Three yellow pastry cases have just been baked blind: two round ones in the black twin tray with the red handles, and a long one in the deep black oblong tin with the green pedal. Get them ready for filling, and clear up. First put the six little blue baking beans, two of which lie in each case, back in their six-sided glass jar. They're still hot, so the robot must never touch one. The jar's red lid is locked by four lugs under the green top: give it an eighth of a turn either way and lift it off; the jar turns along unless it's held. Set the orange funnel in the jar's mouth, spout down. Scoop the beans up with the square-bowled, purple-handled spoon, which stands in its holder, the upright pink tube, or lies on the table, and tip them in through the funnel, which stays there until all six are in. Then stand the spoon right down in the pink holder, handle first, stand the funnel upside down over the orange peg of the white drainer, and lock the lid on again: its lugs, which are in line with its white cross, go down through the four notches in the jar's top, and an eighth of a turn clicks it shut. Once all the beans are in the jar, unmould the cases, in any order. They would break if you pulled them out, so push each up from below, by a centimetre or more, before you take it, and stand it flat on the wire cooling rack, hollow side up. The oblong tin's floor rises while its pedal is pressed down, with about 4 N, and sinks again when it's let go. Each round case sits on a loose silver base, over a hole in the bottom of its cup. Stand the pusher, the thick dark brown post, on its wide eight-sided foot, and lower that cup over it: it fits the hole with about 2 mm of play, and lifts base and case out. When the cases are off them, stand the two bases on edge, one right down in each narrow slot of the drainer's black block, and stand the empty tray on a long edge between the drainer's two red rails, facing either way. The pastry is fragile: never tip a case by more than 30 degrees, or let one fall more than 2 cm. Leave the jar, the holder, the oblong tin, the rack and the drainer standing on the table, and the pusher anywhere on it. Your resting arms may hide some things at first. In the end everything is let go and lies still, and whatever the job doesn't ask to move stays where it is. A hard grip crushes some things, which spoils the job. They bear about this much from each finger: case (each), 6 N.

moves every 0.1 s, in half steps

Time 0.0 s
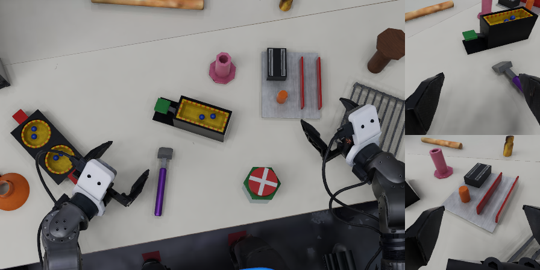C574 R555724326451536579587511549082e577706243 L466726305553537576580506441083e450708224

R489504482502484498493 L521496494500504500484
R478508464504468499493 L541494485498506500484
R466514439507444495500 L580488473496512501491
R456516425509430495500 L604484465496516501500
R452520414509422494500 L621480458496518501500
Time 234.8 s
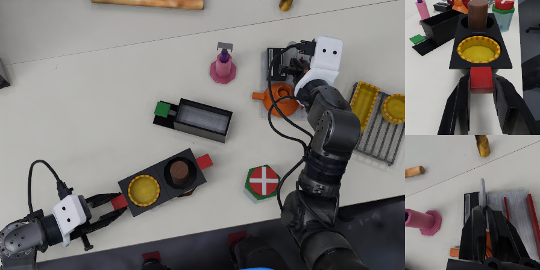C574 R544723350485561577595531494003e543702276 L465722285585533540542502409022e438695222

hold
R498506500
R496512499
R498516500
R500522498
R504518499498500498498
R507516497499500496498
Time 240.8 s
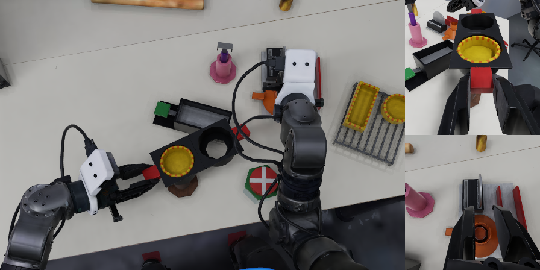C574 R541720342504564576600500495016e538704273 L480706294588532534541481411022e434687232

L500508500
L500514500
L500518500
L501516496
L501514492
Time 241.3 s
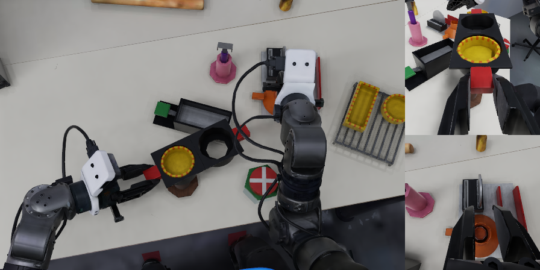C574 R541720342504564576600500495016e538704273 L480708294589532534541482411022e434689232

L502512490505500505490
L503510492513500508490
L503508494520500512490
L502508498524498512490
L502508498524500512490
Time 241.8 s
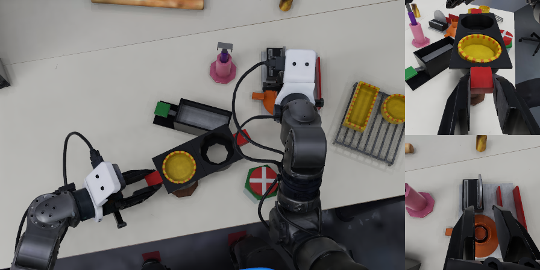C574 R541720342504564576600500495016e538704273 L481710292587533538542493409022e435689229

L502512498522500512490
L500506498515500507490
L500502500508500503490
hold
hold
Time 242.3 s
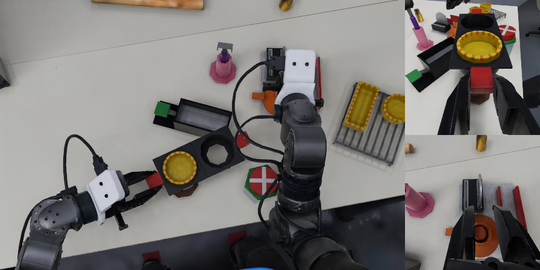C574 R541720342504564576600500495016e538705272 L481711292585533540542502409022e435691227

hold
hold
R486488487512488502540 L500512500
R472474473520478503540 L500522500
R450454451532456506539 L500532500
R430440439539440507519 L498538498
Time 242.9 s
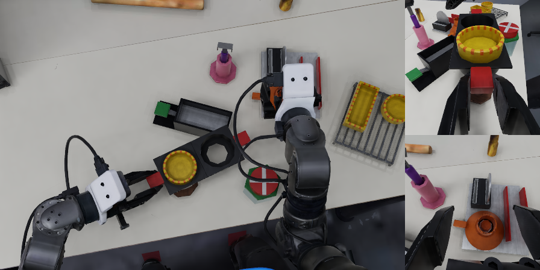C574 R537717337492556583600501509064e542709267 L481714293585533541542503409022e436693227

R419446429540428505508 L499540496
R411450428538422505500 L499538496
R413454428530420503500 L499538496
R416460424524420502500 L499538496
R420466423516420501500 L501528496
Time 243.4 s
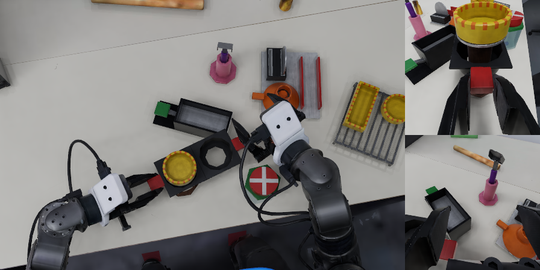C574 R520709321444538574578495562068e557713257 L481721293585533541542503409022e438696228

R426474422510420500500 L501516496
R430478423504420499500 L501508496
R432484423498420498500 L503504496
R436494426490422496500 L503504496
R439502428487424496500 L503504496
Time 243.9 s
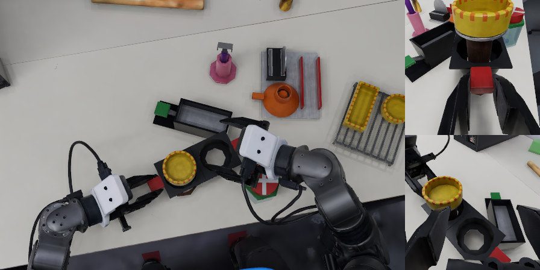C574 R503705304413540529528493596068e565708262 L480722292585533541542503409022e438696228

R453510441485438495500 L503504496
R464512453484450497500
R482508475490472498500
R495502493494490501500
R505496505
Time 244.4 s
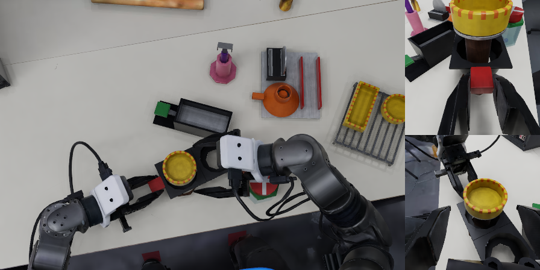C574 R496707296410544499499500600068e565705267 L481722292585533540542503409022e438697228

R505494509
R505492509
R505492509
R505492507
R503496507
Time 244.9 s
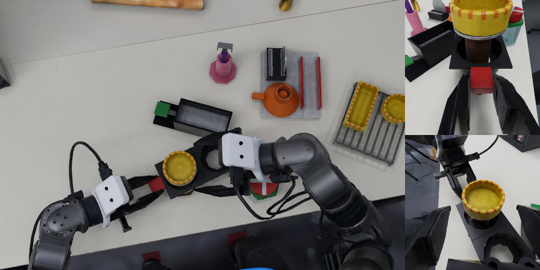C574 R497707296409542500500501600068e565705267 L481722292585533540542503409022e438697228

R503498505
hold
hold
hold
hold
R486508500
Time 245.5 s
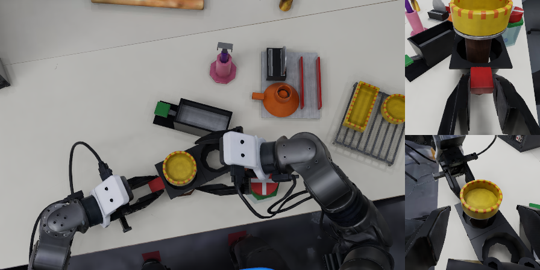C574 R497706297409542500501501600068e564705267 L481722292585533540542502409022e438697228

R474514497
R464518498
R465518500
R465516500
R467516500
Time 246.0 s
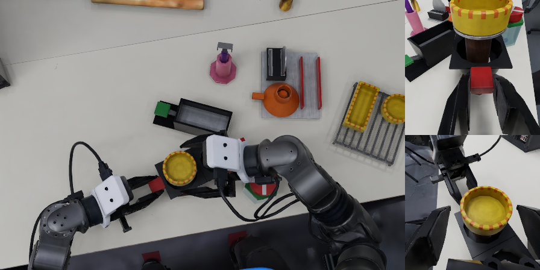C574 R490710296409542499500502600068e561706268 L481722292585533540542502409022e438697228

R478512500
R489506502
R496502501
hold
hold
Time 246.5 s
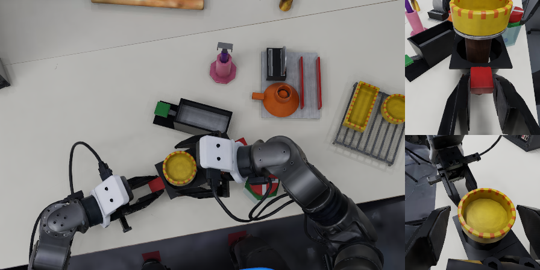C574 R489711296409542500500502600068e559707268 L481722292585533540542502409022e438697228

hold
hold
R498500500502498500486
R500500500502500500486
R500500500500500500491
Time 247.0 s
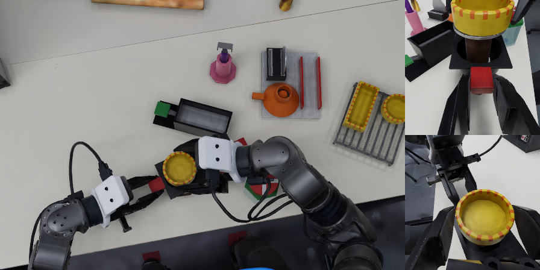C574 R488711296409542500500501600056e559707268 L481722292585533540542502409022e438697228

hold
hold
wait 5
R500486500
R500474500
R522468502500508500500
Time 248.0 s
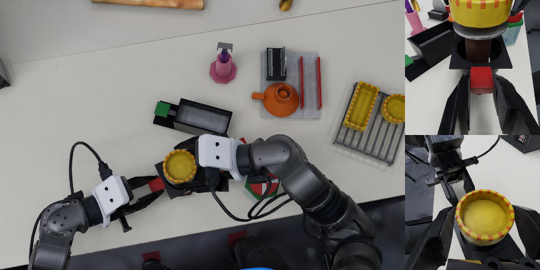C574 R489708297410543501502500600056e559706268 L481722292585533540542502409022e438697228

R544472506500516502500
R583484515500532500500
R608492521500542500500
R623502526502548500500
R625506526504548501500
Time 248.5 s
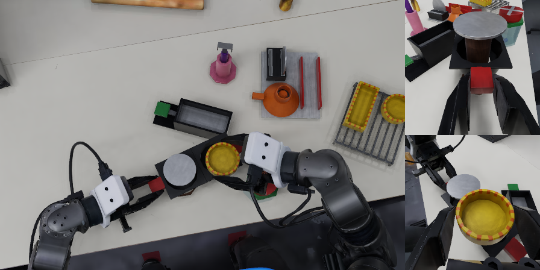C574 R509708300414544525529502596056e568708259 L481722292585533540542502409022e438697228

R625510528504548501500
R623510528506546501500
R625514530506546501500
R629518531506548499500
R631522531504548499500
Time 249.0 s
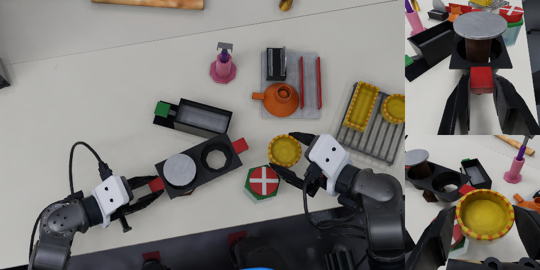C574 R533712305426543551558502582056e574709242 L481722292585533540542502409022e438697228

R631524529505548497500e508492444
R631528527503548496500e506494456
R632528525502548498500
R628530524502548500500
R632536523500548498500
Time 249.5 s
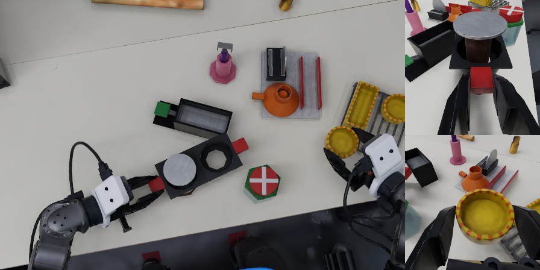C574 R563718311451542576584502554056e574709234 L481722292585533540542502409022e438697228

R628546521501548496500
R625550518501546496500
R601544514500536498500
R580534508498528498500
R546520502499514496500
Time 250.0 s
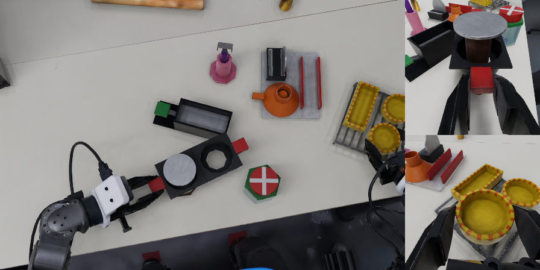C574 R584727315473542587596502528056e572710235 L481722292585533540542502409022e438697228

R525508498499506496500
R511502498
R506498499
R506498499
R506496499
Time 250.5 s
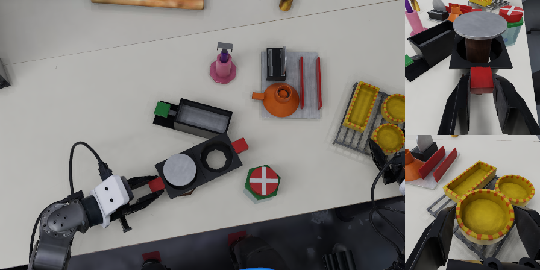C574 R586728315475542587596502527056e572710236 L481722292585533540542502409022e438697228

R504498499
hold
hold
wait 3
R500508500
R502516500
